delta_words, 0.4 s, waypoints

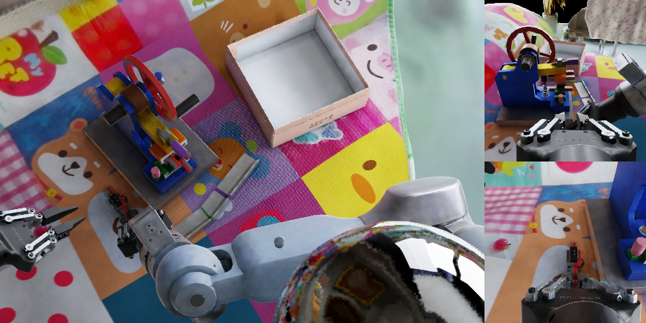R -202 1104 363, -44 71 55, 78 1 62, 10. L -248 943 309, 65 53 54, 64 0 -77, 19. Camera 1113, 0 92 39, 100 0 0

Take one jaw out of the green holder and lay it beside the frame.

R left 1 away 1 tipaway 0 open 16 L right 0 open 1
